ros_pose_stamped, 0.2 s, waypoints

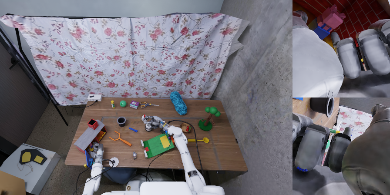R 594 73 197, -20 98 -6, -82 -13 56, 46, tips -61 -140 231, -59 -195 231, -26 -143 131, -7 -150 124, 12 -154 121. L 451 526 41, 49 87 -2, 87 -48 4, 50, tips -58 135 228, -58 196 228, -20 146 129, -1 149 124, 18 153 119. Camera -65 66 1251, 66 -1 -75, 0 -100 0
right_pose: {position: {x: 0.5940, y: 0.0733, z: 0.1969}, orientation: {x: -0.403, y: 0.607, z: 0.635, w: 0.257}}
right_gripper: {position: 0.0456}
right_thumb: {thumb_x: -0.0615, thumb_y: -0.1403, thumb_z: 0.2313}
right_index: {index_x: -0.0589, index_y: -0.1952, index_z: 0.2311}
right_middle: {middle_x: -0.0256, middle_y: -0.1425, middle_z: 0.1308}
right_ring: {ring_x: -0.0069, ring_y: -0.1503, ring_z: 0.1238}
right_little: {little_x: 0.0122, little_y: -0.1544, little_z: 0.1207}
left_pose: {position: {x: 0.4515, y: 0.5262, z: 0.0412}, orientation: {x: -0.608, y: -0.372, z: -0.611, w: 0.345}}
left_gripper: {position: 0.0503}
left_thumb: {thumb_x: -0.0582, thumb_y: 0.1353, thumb_z: 0.2285}
left_index: {index_x: -0.0584, index_y: 0.1965, index_z: 0.2284}
left_middle: {middle_x: -0.0204, middle_y: 0.1457, middle_z: 0.1292}
left_ring: {ring_x: -0.0011, ring_y: 0.1489, ring_z: 0.1236}
left_little: {little_x: 0.0180, little_y: 0.1534, little_z: 0.1186}

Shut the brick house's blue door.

right_pose: {position: {x: 0.5940, y: 0.0735, z: 0.1969}, orientation: {x: -0.409, y: 0.608, z: 0.630, w: 0.257}}
right_gripper: {position: 0.0476}
right_thumb: {thumb_x: -0.0613, thumb_y: -0.1408, thumb_z: 0.2312}
right_index: {index_x: -0.0586, index_y: -0.1944, index_z: 0.2310}
right_middle: {middle_x: -0.0256, middle_y: -0.1425, middle_z: 0.1309}
right_ring: {ring_x: -0.0069, ring_y: -0.1504, ring_z: 0.1237}
left_pose: {position: {x: 0.4424, y: 0.5080, z: 0.0442}, orientation: {x: -0.607, y: -0.371, z: -0.613, w: 0.345}}
left_gripper: {position: 0.0525}
left_thumb: {thumb_x: -0.0582, thumb_y: 0.1355, thumb_z: 0.2285}
left_index: {index_x: -0.0583, index_y: 0.1963, index_z: 0.2284}
